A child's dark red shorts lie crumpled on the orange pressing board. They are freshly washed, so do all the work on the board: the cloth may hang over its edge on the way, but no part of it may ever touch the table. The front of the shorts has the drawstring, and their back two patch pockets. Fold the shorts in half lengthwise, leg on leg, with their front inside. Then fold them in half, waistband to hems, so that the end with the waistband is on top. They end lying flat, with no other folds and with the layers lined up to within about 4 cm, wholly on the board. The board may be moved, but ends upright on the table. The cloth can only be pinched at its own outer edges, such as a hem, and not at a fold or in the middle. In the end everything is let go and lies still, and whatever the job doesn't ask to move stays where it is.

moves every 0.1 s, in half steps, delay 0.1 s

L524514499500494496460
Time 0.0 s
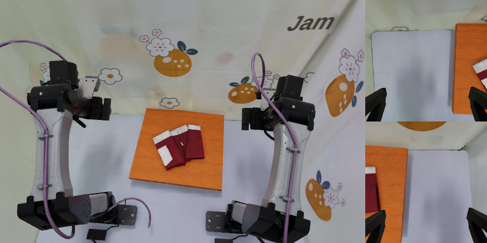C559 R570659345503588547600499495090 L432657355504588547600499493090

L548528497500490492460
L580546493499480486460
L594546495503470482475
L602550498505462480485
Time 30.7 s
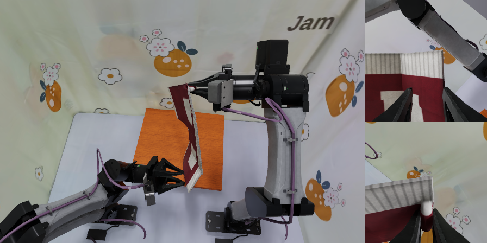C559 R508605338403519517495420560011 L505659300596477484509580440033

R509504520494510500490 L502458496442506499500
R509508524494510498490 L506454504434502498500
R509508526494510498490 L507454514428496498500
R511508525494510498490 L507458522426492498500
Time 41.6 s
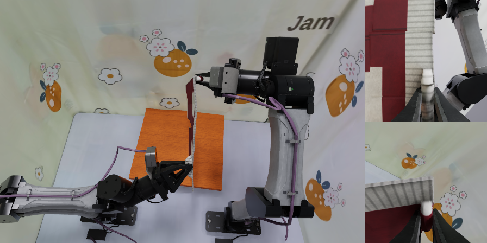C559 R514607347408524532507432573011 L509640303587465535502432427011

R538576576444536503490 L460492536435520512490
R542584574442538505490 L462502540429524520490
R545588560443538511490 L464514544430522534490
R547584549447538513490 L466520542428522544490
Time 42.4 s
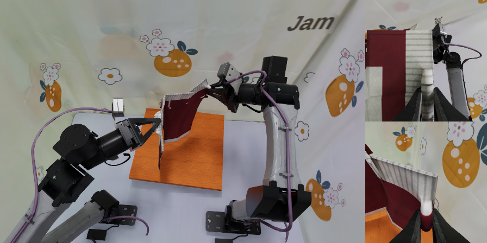C559 R526636359416534542540486591011 L489624327586502551518405475011

R483518451481552515490 L460534538454506529490
R458494438492550508490 L445522519472504534490
R428478438500542504490 L432514502486502537490
R421472448504542504490 L427510492494502536490
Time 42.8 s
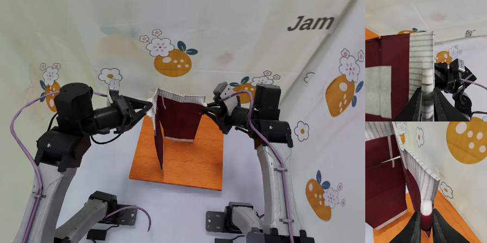C559 R520642346423536552556500583011 L481627339581529552534406500011

R422480466500542504490 L433514486496502536490
R425488478498546504490 L439520487494500534490
R429486484500552504490 L455518485492492533490
R431482484504556504490 L467514484492484533490
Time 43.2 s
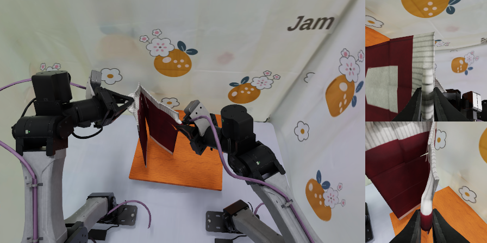C559 R500641330425538554558499581011 L468626341571543556550414503011

R435480486506568506490 L481510485493470526490
R433478492508576508490 L488506493493456520490
R444468503513580513490 L490504503494446508490
R457460512515582517490 L487494515500436498490
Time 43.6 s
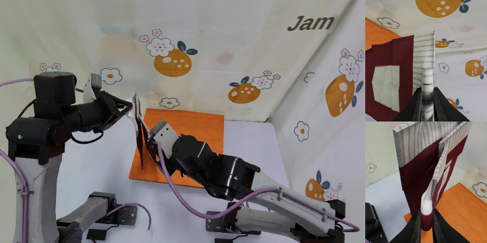C559 R482645318434544562567496574011 L469627336560554559561421510011

R489456525513566519490 L480490527504444494490
R511448523513546521490 L478492533504458492490
R523452523511530517490 L478494535504470492490
R519458517509522516490 L488498527502482494490
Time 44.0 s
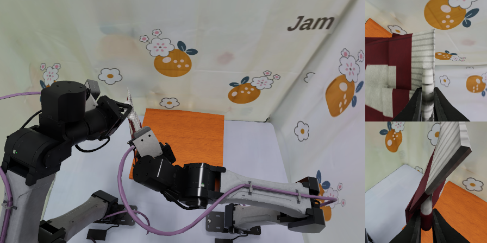C559 R477645319451541577582493556011 L468625335548553569559421520011

R515460511507516514490 L493500520502488496490
R511462509507514514490 L495500518502490496490
R508468508507512510490 L497500514502494498490
R506478506506508508490 L496502508
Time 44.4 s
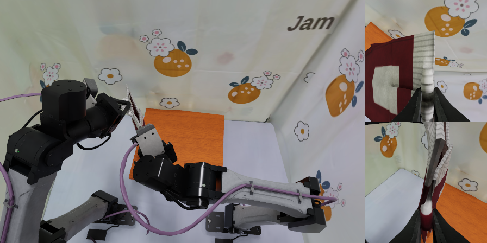C559 R478643320454538580585496552011 L467625337546552572555420522011

R502484506504506506490 L498504502
R500494502
hold
hold
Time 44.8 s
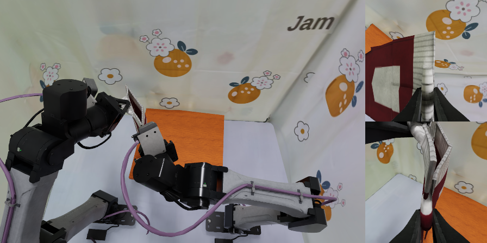C559 R479640321456535583588497548011 L467625338544552573555420524011

hold
hold
hold
hold
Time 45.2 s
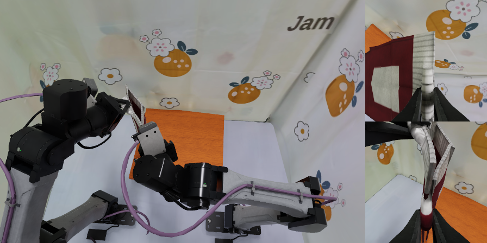C559 R479640321456534583588497548011 L467625338544552573555420524011

hold
hold
hold
hold
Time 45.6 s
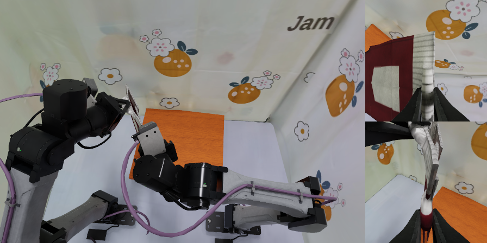C559 R479640321456534583588497548011 L467625338544552573555420524011

hold
hold
hold
hold
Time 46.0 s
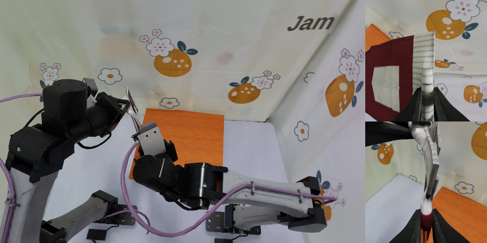C559 R479640320456534583588497548011 L467625338544552573555420524011

hold
hold
hold
hold
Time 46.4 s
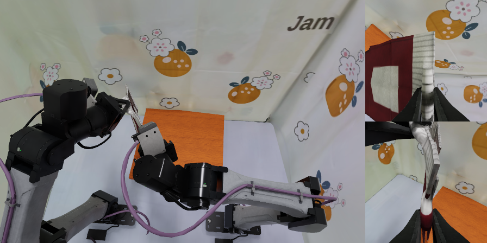C559 R479640320455535582587497549011 L467625338544552573555420524011

hold
hold
hold
hold
hold
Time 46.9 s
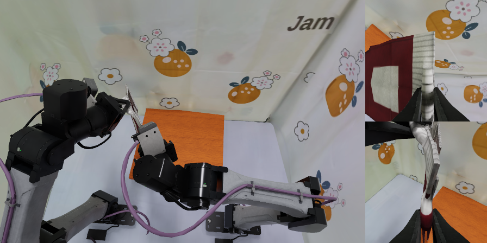C559 R479640320455535582587497549011 L467625338544552573555420523011

hold
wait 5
R510504505496500506490 L508500504496500506490
R519506509495500514490 L519500509495500514490
R549516521493500518490 L549508521491498521490
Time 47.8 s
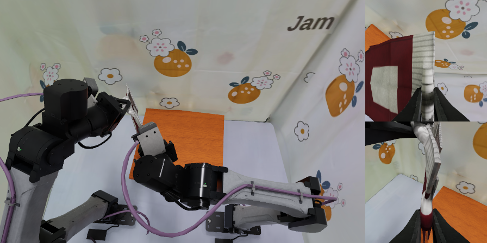C559 R479641320454535582587498550011 L468625338545552573557421522011

R574518532491502523490 L568524534489494523490
R580546535493500518490 L566562538487488525490
R570568532495498516490 L554588535487484523490
R552590525498496508490 L540602530491484523490
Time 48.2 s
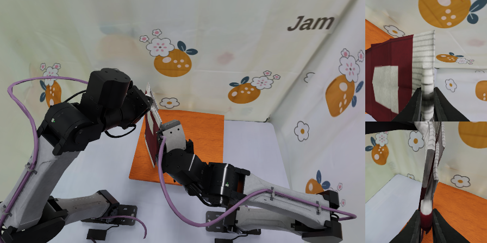C559 R492647325454534582588508547011 L482630343541562567567430523011

R539592522500494506490 L538598528493484520490
R562560535504496502490 L569572542495486518490
R595534547508498500490 L599550556497488516490
R617522553510502495490 L624544565499490510490
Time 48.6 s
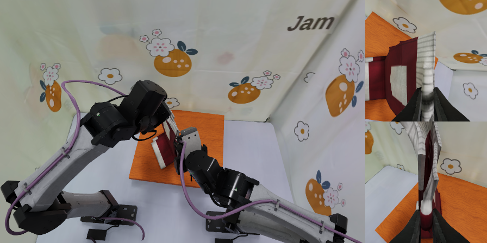C559 R505664330456537582590510544011 L492646347531570564576441528011

R615534548510498491490 L628546561500490504490
R601576542502496498490 L623574557500490504490
R590612541496494506490 L624598559500488506490
R576632536490492531490 L628618563499490510490
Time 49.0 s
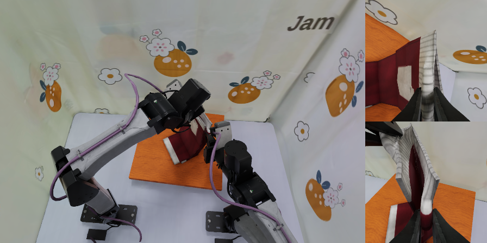C559 R531672340470536588595509528011 L515658357526574562579446530011

R564624534487490549490 L632626565499490514490
R536582528490486563490 L613596558499490514490
R513556519488484569490 L589568549499490516490
R491514511497482560490 L548530531501490512490
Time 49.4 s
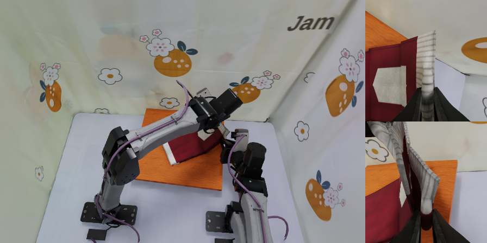C559 R547697346470543585593534516011 L538679366520578559583454532011

R482488507505484548490 L515514515501490512490
R480476501508486530490 L488510501499492512490
R486484497505490518490 L482510499499492512490
R490492497503494510490 L480516497499492512490
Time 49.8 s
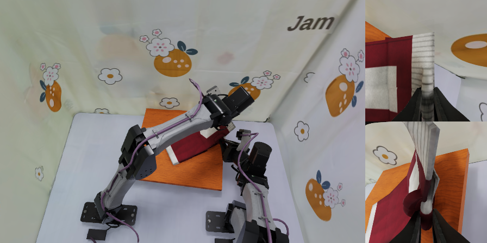C559 R546699347457536583582553520011 L545680369520577560583454532011

R494496496500496508490 L482516497499494512490
R496500496500498506490 L484516499499494512490
R498502494500498506490 L484516497499494510490
R500504496 L486516499499494510490
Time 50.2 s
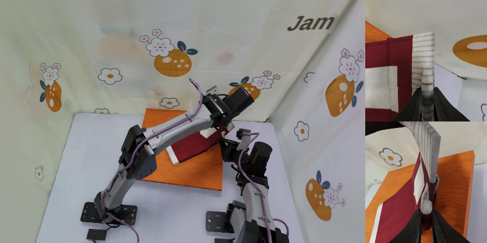C559 R545697347454534582581555522011 L544680369518578561583455533011

R500504496 L490512497498496506490
L492508498
L496502500
hold
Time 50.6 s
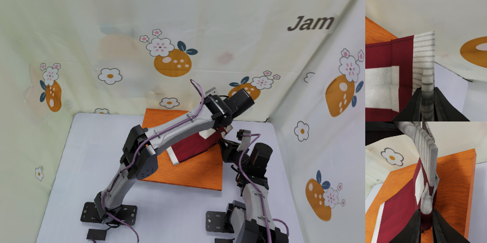C559 R545698347453533582579556522011 L542682369514578560584458535011

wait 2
R488486495502500494490 L484484493
R473470489503500490490 L465470486
R463452486514498467490 L439446475505500488490
R461444484521498447490 L420414467511500475490
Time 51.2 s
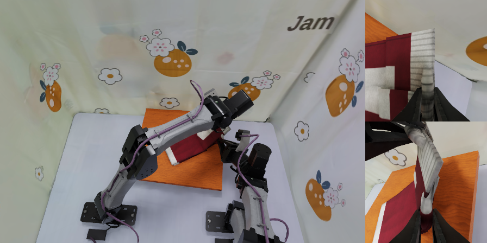C559 R542695345453533582581554524011 L540684368512579559585461535011

R463440488530496426490 L410402463514502467490
R471438492537500414490 L416406467516502463490
R475462491537500412490 L420442468514504465490
R477482489535502410490 L424472466512506467490
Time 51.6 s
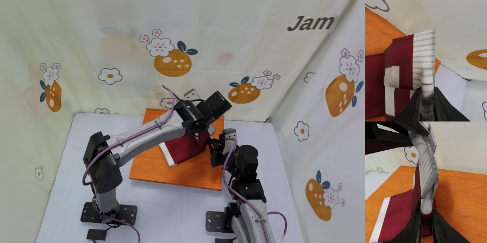C559 R531686341454531583589522540011 L523673361518575564580450535011

R477496487529502414490 L426496468508506469490
R473496486528502420490 L428502470506506472490
R475504487526504424490 L434512474508508467490
R473512489528506426490 L438526473508508465490
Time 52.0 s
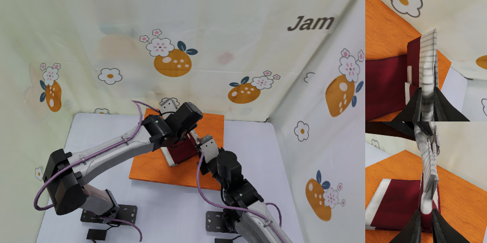C559 R521688336458537583584482551011 L506676354524572565575444535011

R478520493528508424490 L446544475508508461490
R480522497530510424490 L457548478508508459490
R484518503534512424490 L469554482509508455490
R484514505538512424490 L475554485511508451490
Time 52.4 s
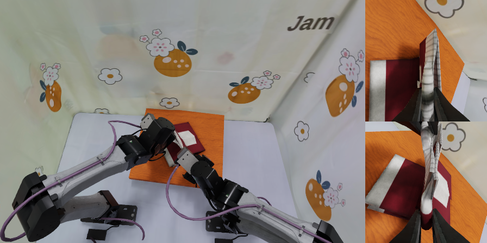C559 R511696331467546582565448555011 L491689348530569565567436537011

R486502507536512434490 L487542489511508451490
R484490509537510444490 L496528494509508453490
R487470513536510462490 L510504499512510461490
R487466513532510472490 L514494501512510469490
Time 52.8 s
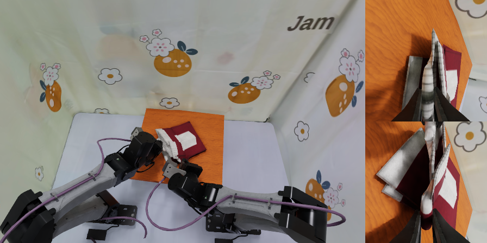C559 R508705329483547586538422550011 L483703345539564566556426539011

R491466511525508485490 L520484501511510477490
R495466510518508493490 L520478501509510481490
R496466508514506499490 L518476501507508486490
R496468506512506499490 L514480501507506488490
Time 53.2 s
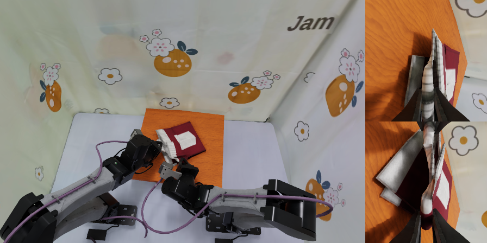C559 R507705330488542590531416544011 L484704345544560566551422537011

R496470506512504499490 L512480499507506488490
R496472506512504499490 L512482499505506490490
R496476506510504499490 L510484499506504492490
R498482504506504500490 L508490502504504494490
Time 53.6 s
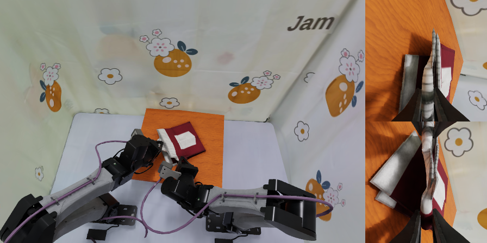C559 R506702331489539591531414541011 L485702345547558567549420534011

R500490502 L504496500
hold
R504506498
R502506498
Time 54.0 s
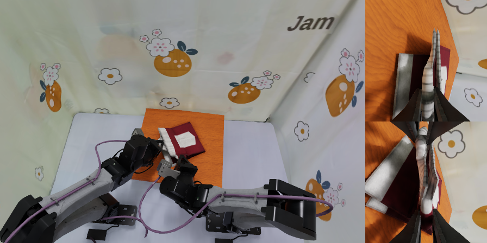C559 R506700331490536593533413538011 L486701345550556567547418533011

R502506498
R502506498
R500504498
R500504500
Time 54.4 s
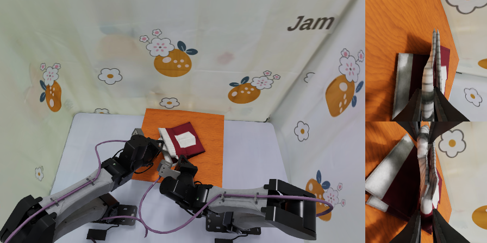C559 R506700331490537592532413538011 L486701345550556567547418533011

hold
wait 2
R500502500500500502514 L500500500500500502514
R500500500500500502514 L500500500500500502514
R500502500500500502512 L500500500500500500512
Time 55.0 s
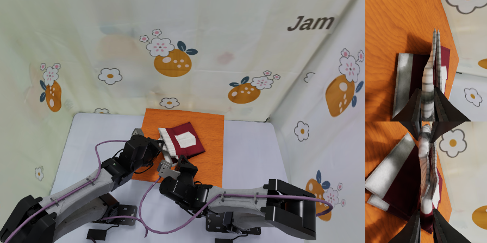C559 R506701331490537592531413538018 L486701345550556567547418533018

hold
hold
hold
R505490486 L489486491
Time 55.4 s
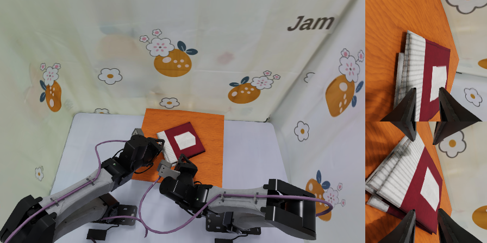C559 R506700331490537592532413538024 L486701345550556567547418533024

R508476471 L479472481
R519456475 L464450472
R531438488 L454440467
R542432504502506496500 L452432469494500504500
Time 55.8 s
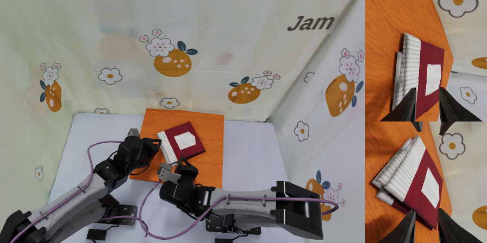C559 R506697328487538592533414540024 L482695343550552569545416531024

R547436509502504492500 L452434469490502507500
R545442513499504488500 L460450468488504509500
R541448512499500488500 L466462470488506509500
R524468507497496488500 L482486473488508507500
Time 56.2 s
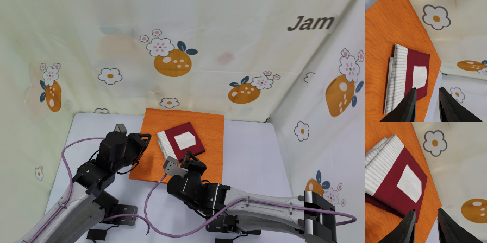C559 R512687329489535593537415537024 L474681341548550572544415530024

R512484501497494488500 L493500480488506505500
R504496498497494488500 L501504486492506502500
R500496498497496490500 L502498492496504502500
R500492500498498494500 L502492496
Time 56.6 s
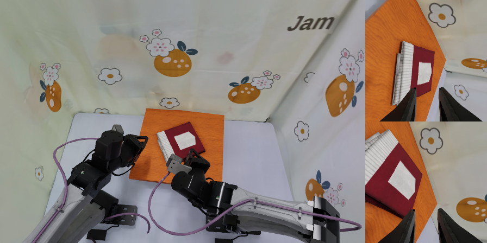C559 R514685329489536593534414538024 L472682338548555568547418533024

R500492500 L502490498
R500492500 L502490498
R500496500 L502492500
hold
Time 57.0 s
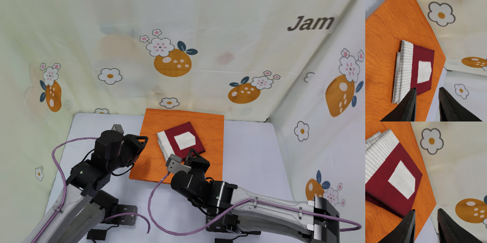C559 R514684329489537592532414539024 L472681338549555568547418532024

R500496502
hold
hold
hold
